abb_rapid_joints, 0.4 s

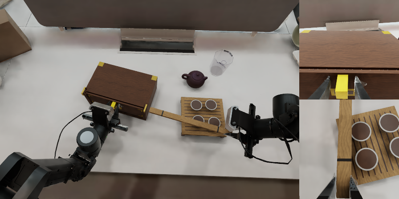R joints -11 103 81 -64 -36 -85, 354 -267 115, 15 56 -81, 97 -25 0, 20. L joints -23 111 34 68 -10 -1, 442 146 85, 95 -25 -18, -25 -97 0, 31. Camera 154 -3 750, 44 2 -90, 5 -100 0
T_ROB_R: MoveAbsJ [-10.6,102.8,80.8,-64.5,-36.3,-84.9], vmax, fine, tool0;
T_ROB_R: g_MoveTo 19.6;
T_ROB_L: MoveAbsJ [-23.3,110.9,34.3,68.5,-9.7,-1.0], vmax, fine, tool0;
T_ROB_L: g_MoveTo 31.4;

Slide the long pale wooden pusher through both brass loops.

T_ROB_R: g_MoveTo 0.0;
T_ROB_L: MoveAbsJ [-25.3,93.4,25.4,56.3,-11.9,-1.8], vmax, fine, tool0;
T_ROB_L: g_MoveTo 31.6;
